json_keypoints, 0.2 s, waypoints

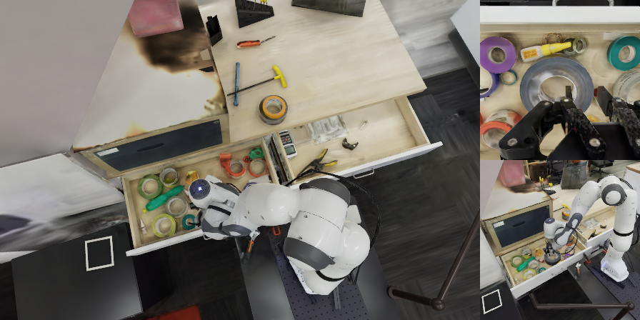R 324 361 -1, 0 1 -100, 2 100 1, 39. Camera 115 285 1269, 27 -9 -96, -29 -96 0
{"arm": {"points": [324.7, 359.5, 118.7, 323.8, 332.0, -1.7, 324.8, 390.5, -0.9]}}

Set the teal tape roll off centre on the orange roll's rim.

{"arm": {"points": [303.0, 421.2, 74.6, 301.7, 392.8, -45.6, 302.2, 451.2, -45.2]}}
